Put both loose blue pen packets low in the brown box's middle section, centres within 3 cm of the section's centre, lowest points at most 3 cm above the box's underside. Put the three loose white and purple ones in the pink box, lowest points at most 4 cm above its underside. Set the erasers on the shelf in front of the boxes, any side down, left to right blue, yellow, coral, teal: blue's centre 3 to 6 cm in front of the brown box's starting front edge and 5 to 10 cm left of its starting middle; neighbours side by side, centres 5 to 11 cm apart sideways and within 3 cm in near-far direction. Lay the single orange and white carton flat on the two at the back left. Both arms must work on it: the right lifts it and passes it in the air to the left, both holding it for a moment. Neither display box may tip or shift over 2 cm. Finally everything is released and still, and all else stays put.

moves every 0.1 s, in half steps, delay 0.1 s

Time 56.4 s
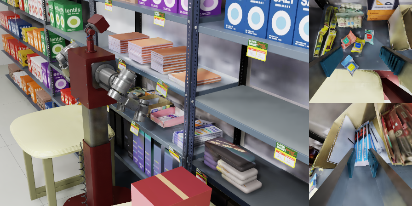C522 R483757859541555573551552432024e485706749 L435736909546583532559498419074e356719893

R490476493
R495486497
R499498497
hold
hold
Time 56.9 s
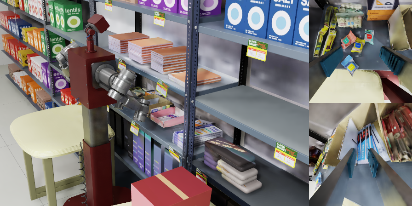C522 R482754858541555573551553432024e486706749 L435736909546583532559498419074e356719893

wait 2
R498492503500496500500e503500499
R490474512500486500500e512500493
R483450522502476497500e519502486
R487424527506470494500e525504480
R493410526512470493500e527504477
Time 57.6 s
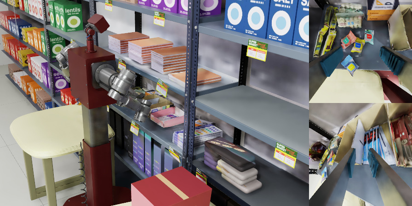C522 R480747861532554578561551439024e488706747 L435736909546583532559498419074e356719893

R500416522513476492500e525504480
R502444511510484492500e515502488
R502476504504494498500e507502493
R502496501
hold
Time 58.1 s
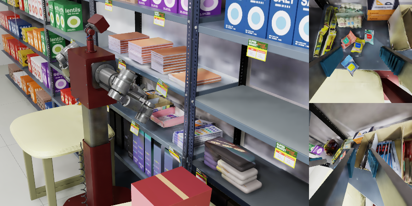C522 R480732865522546586572552454024e493707743 L435736909546583532559498419074e356719893

hold
hold
R507502500e501502498
R529506495498502496500e506502494
R558512492494504491500e511502490
R590520487489506488500e516502487
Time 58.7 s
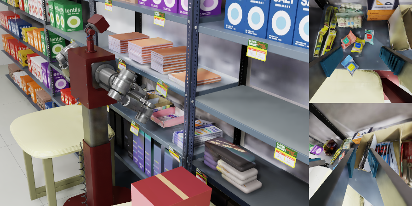C522 R485733864525547585573548452024e494707742 L435736909546583532559498419074e356719893

R612526478486508488500e520502480
R631530468484510487500e522504476
R646532459483510486500e525502473
R654534447480510487500e527502470
R657536435480510487500e528502468
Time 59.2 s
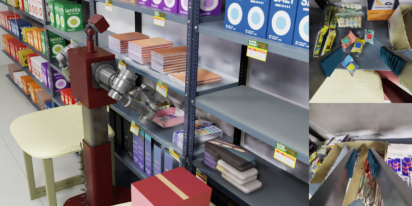C522 R517740856536555575574532441024e499708736 L435736909546583532559498419074e356719893

R655536427479508489500e527502465
R652534417479508489500e527500465
R641532413481508492500e526500464
R630530410483506494500e522500466
R617526412484506495500e521500468
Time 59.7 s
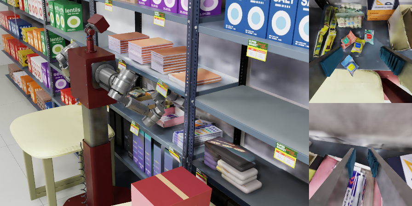C522 R556750836547564561572511432024e506708727 L435736909546583532559498419074e356719893

R601524415486504496500e519498472
R582520425488502497500e515498474
R565516437491504499500e510498480
R547510454494502498500e507498486
R527506473e505498492
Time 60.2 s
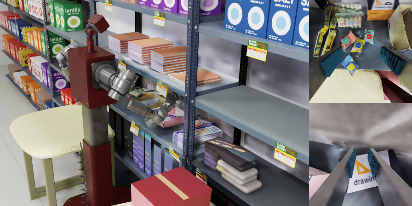C522 R580755815551569551571500429024e510708720 L435736909546583532559498419074e356719893

R509502489e502500497
hold
hold
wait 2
L499506502500496500500e499502497
L492522505499486502500e498506492
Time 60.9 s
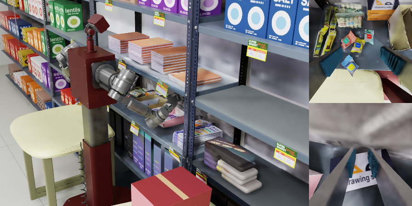C522 R581755814551569551571500429024e510708719 L435736909546583532559498419074e356719893

L485544509497472505500e495512485
L478558512498462506500e495516478
L471564512502458504500e490518472
L465566510506454502500e486520467
L462560507510454499500e487520465
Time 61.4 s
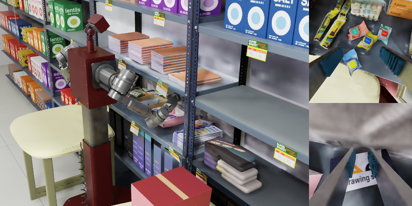C522 R581755814551569551571500429024e510708719 L429749913531584545582500443074e354722888

L465550503514458497500e489518466
L468540501515466495500e489516466
L475528498513472494500e490514472
L481518497512480493500e493510478
L489508498508490495500e494506487
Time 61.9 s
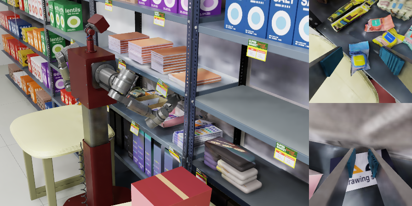C522 R581755814551569551571500429024e510708719 L420760913516575564597500475074e351726880

L496502499e501502496
hold
hold
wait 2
L503514502e498500499
L508536510e493500496
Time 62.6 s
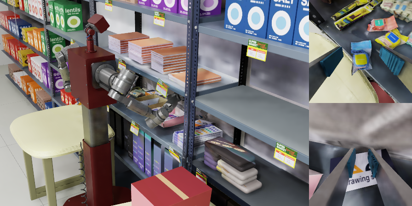C522 R581755814551569551571500429024e510708719 L420761913516574565597500476074e350727878

L507542512e492500495
L501522506e497500498
L500504500
hold
hold
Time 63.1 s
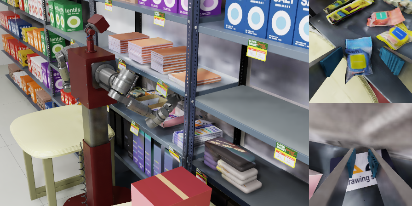C522 R581755814551569551571500429024e510708719 L421767914516575565597500476074e349727878

hold
L500500500500500500495
L500500500500500500495
L500500500500500500490
L500500500500500500490
L500500500500500500490
L500500500500500500490
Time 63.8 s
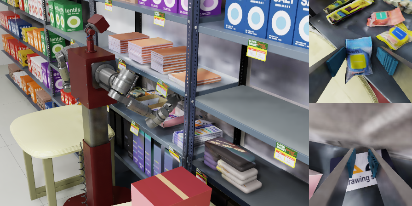C522 R581755814551569551571500429024e510708719 L421767914516575565597500476061e349727878

L500500500500500500490
L500500500500500500490
L500500500500500500490
L500500500500500500490
L500500500500500500490
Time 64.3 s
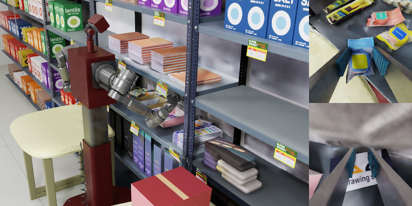C522 R581755814551569551571500429024e510708719 L421767914516575565597500476042e349727878

L500500500500500500490
L500500500500500500490
L500500500500500500490
L500500500500500500495
L500500500500500500495
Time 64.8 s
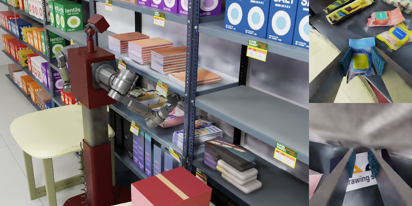C522 R581755814551569551571500429024e510708719 L421767914516575565597500476037e349727878

L500488500500500500495
L500476500500500500505
L502472501
L500472500
L500480500
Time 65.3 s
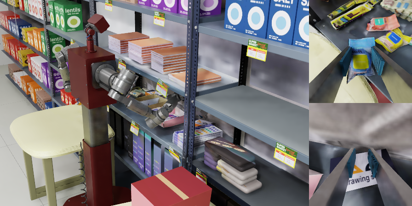C522 R581755814551569551571500429024e510708719 L421761915516574565597500476037e351727879

L502492501
hold
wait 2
L547502450500524500500e515510484
L629500353501568498500e541524452
L642492325502574494500e545526446
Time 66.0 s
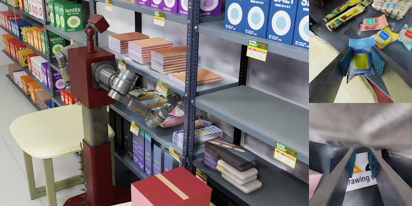C522 R581755814551569551571500429024e510708719 L429761906525574562592501462037e353728877

L570492407502536494500e523512472
L514496483501506498500
hold
hold
hold
